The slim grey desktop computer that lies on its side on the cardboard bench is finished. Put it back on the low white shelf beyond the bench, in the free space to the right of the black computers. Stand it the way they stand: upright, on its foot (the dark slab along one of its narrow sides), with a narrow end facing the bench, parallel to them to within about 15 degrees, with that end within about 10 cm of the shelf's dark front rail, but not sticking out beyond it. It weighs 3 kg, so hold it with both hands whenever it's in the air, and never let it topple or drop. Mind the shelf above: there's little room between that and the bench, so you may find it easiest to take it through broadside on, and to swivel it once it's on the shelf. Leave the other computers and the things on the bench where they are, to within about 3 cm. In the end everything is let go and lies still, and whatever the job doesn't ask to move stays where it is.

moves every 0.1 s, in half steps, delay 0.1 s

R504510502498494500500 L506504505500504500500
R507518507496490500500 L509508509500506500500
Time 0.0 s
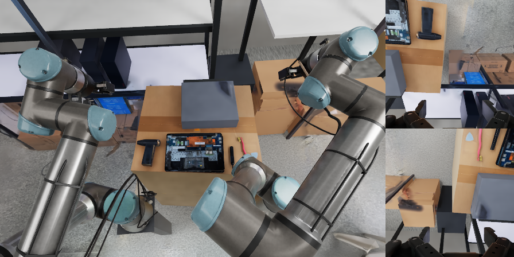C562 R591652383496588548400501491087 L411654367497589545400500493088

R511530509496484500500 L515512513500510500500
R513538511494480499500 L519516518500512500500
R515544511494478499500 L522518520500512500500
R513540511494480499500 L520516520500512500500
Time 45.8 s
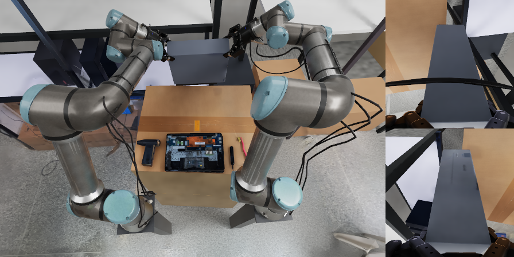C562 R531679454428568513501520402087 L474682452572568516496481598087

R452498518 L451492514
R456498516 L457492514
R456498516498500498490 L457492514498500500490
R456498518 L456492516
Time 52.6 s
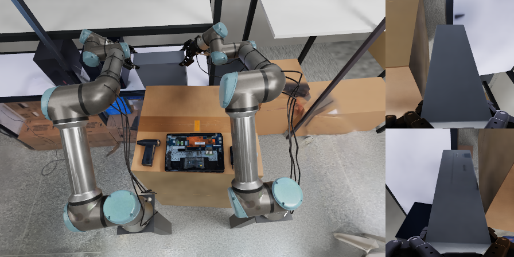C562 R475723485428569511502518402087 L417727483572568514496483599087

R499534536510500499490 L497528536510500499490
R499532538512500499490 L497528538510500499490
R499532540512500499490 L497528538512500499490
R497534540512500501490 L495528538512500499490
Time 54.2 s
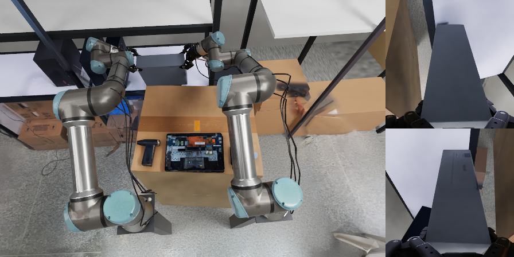C562 R474738496428567518502528404087 L416742495572566521496473596087

R501510512 L499506510
R499510510 L499506508
R499508510 L499504506
R499508508 L499504506
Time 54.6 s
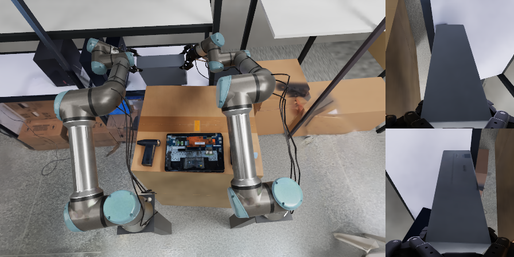C562 R474740497429567519501529404087 L416744496572566522496473596087

R499506508 L499504506
R501506508 L500504504
R501506508 L500502504
R501504508 L500502504
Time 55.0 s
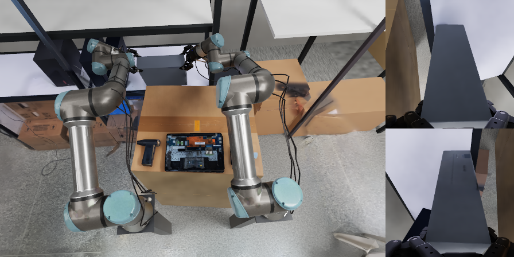C562 R474742497429567520501529404087 L416745496571566522496473596087

R501504506 L500502504
R501506506 L500504504
R499508506 L500506504
R499508506 L500508504
R500510504 L498510504
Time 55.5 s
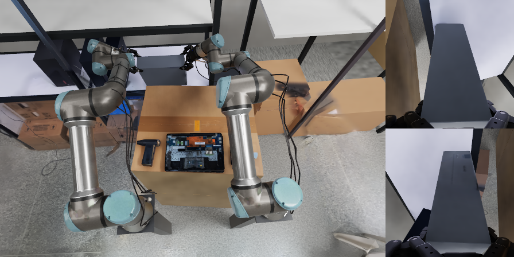C562 R474742498429567520501529404087 L416745496572566522496472596087

R500510504 L498512502
R500512504 L498514502
R498512502 L498512502
R498510502 L496512500
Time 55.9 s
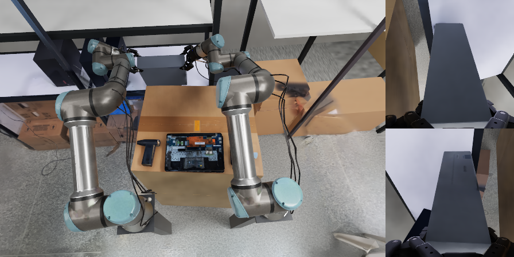C562 R474742498429567520501530404087 L416745497572566522496471596087

R498510502 L496512500
R498510500 L496512500
R498510500 L496512500
R498510500 L496512500
R498508500 L496512500
R498508500 L496510498
R498508500 L496510498
R498508500 L496506498500500500514
R498508500 L496502498
R498508500 L496502498
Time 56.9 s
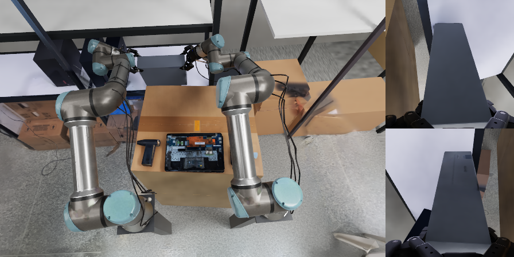C562 R474743498429567521501530405087 L416745497572566523496471596087

R498508500 L496502498
R498508500 L488492495
R498508500 L478480494
R498508500 L463460489
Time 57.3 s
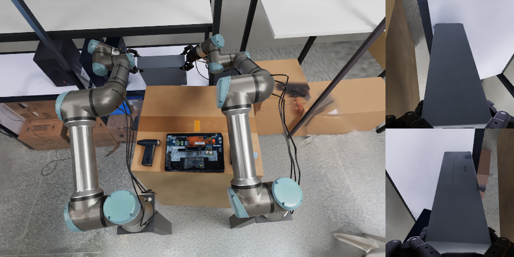C562 R474743498429567521501530405087 L416745496572566522497471596088

R498506500 L449442486
R498506500 L438424475
R498506500 L431412464
R498506500 L428408454
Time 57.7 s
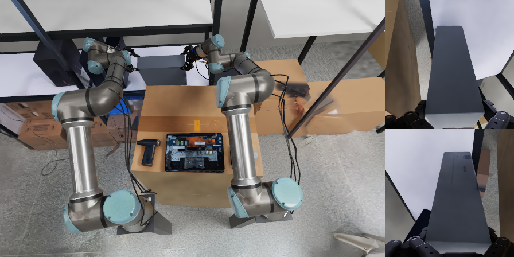C562 R474743498429567520501530405087 L411740495572566522496472596088

R498506500 L428410446
R498506500 L446430455
R498506500 L463452469
R498506500 L479470482
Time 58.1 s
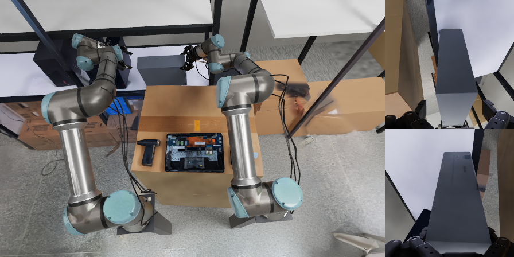C562 R474743498429567520501530405087 L403730489572566522496471596088

R498506500 L489484491
R498506500 L494490495
R498506500 L496494498
R498506500 L498496498
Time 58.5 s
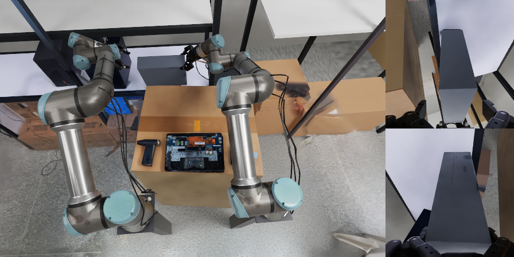C562 R474743498429567520501530405087 L401728487572566522496471596088

R498506500
R498506500
R498506500
R498506500
R498506500
R498506502500502500490
R499506506498506502490
R499504512494514501490
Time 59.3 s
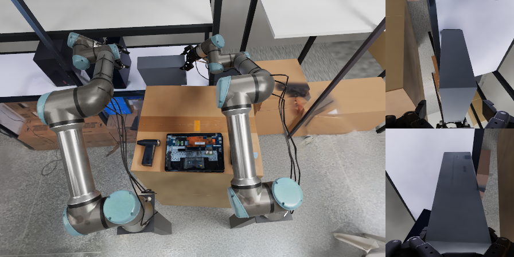C562 R474743498429567520500530405087 L401727487572566523496471596088

R496504518492522501490
R496502524490526501490
R494498528490530501490
R495498530488532501490
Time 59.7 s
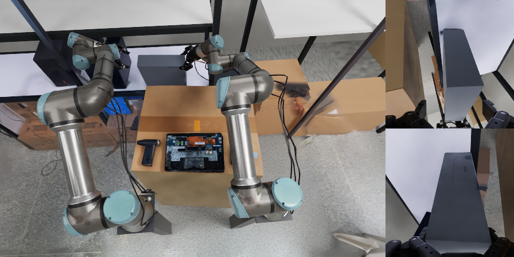C562 R474744500430567523493526404087 L401727487572566523496471596088

R499498530488532501490
R501500530488532501490
R503500530488534503490
R505500531488534503490
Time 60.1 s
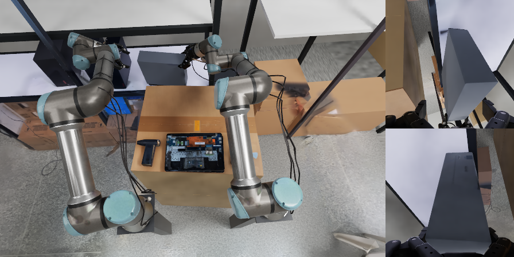C562 R473743503433569528480520404088 L401727487572566523496471596088

R507500531488534503490
R510500529488534505490
R512500529490532505490
R514500529490532505490
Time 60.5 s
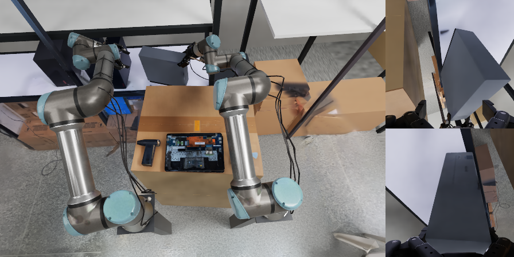C562 R474743506436570533467514407088 L401727487572566523496471596088

R516500527490532505490
R518500528490534505490
R520500528490534505490
R520502526489534507490
